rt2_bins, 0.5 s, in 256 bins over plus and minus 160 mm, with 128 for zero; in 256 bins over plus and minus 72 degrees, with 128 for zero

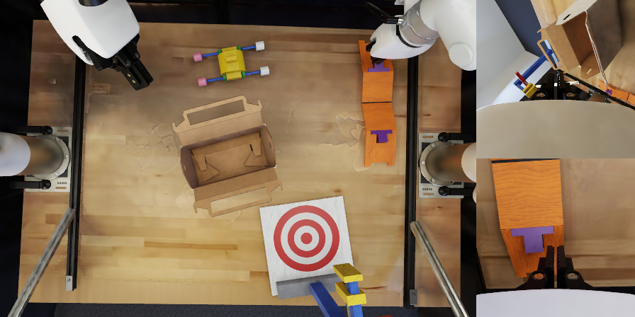R 264 -329 82, -1 4 -100, 1 100 4, 2. L 122 183 350, -68 -45 -58, 72 -27 -64, 4. Camera -20 20 860, 3 0 -100, 2 -100 0

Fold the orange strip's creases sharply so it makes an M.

0 137 113 119 125 127 135 249 146 139 134 155 152 147 246
